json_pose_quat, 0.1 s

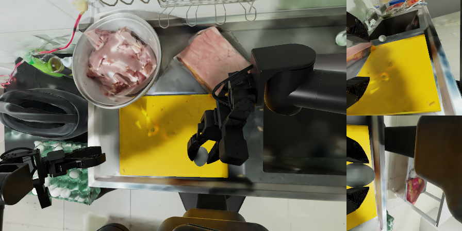R 180 35 438, -68 35 -65, 20 93 30, 41. L 165 367 374, 14 -79 -59, 18 61 -77, 61. Camera 299 7 1081, -1 16 -99, 1 -99 -16
{"right": {"position": [0.180, 0.035, 0.438], "rotation": [0.380, -0.033, -0.906, -0.181], "gripper": 0.041}, "left": {"position": [0.165, 0.367, 0.374], "rotation": [0.105, 0.049, 0.890, -0.440], "gripper": 0.061}}

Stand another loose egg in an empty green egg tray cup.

{"right": {"position": [0.176, 0.056, 0.458], "rotation": [0.386, -0.056, -0.897, -0.207], "gripper": 0.034}, "left": {"position": [0.182, 0.342, 0.392], "rotation": [0.105, 0.052, 0.870, -0.478], "gripper": 0.062}}
